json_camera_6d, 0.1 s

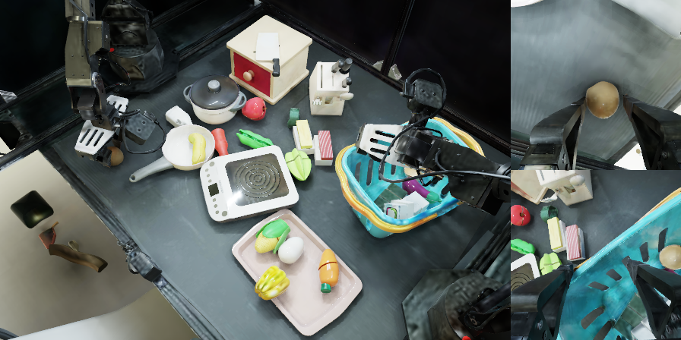R 231 -50 818, -13 -18 97, 96 24 18, 60. L -315 -36 946, 0 58 81, -28 78 -56, 43. Camera 772, -1 -58 -82
{"right": {"position": [0.231, -0.050, 0.818], "rotation": [0.261, -0.955, -0.140, 0.956, 0.236, 0.176], "gripper": 0.060}, "left": {"position": [-0.315, -0.036, 0.946], "rotation": [0.960, 0.229, -0.159, -0.279, 0.780, -0.560], "gripper": 0.043}}

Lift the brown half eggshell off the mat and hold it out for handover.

{"right": {"position": [0.231, -0.050, 0.818], "rotation": [0.261, -0.955, -0.140, 0.956, 0.236, 0.176], "gripper": 0.060}, "left": {"position": [-0.316, -0.038, 0.952], "rotation": [0.960, 0.232, -0.155, -0.279, 0.790, -0.546], "gripper": 0.030}}
